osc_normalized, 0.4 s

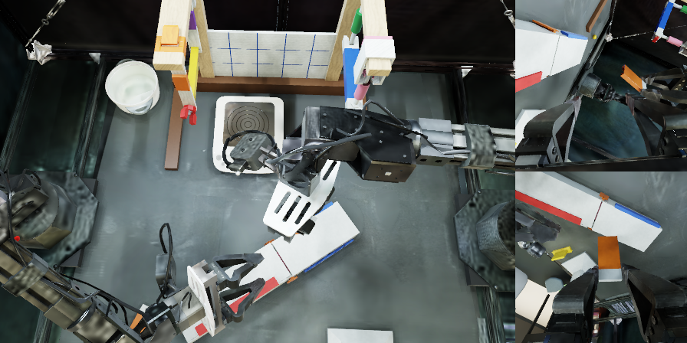R -30 -44 225, -18 -3 -98, 85 -51 -14, 28. L -103 25 159, 60 -75 -27, 47 6 88, 59. Camera -183 23 836, 36 2 -93, 5 -100 0

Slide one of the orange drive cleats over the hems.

[0.039, 0.107, -0.284, -0.318, 0.140, -0.279, 0.51, 0.001, 0.002, -0.002, 0.000, 0.000, 0.000, -1.00]
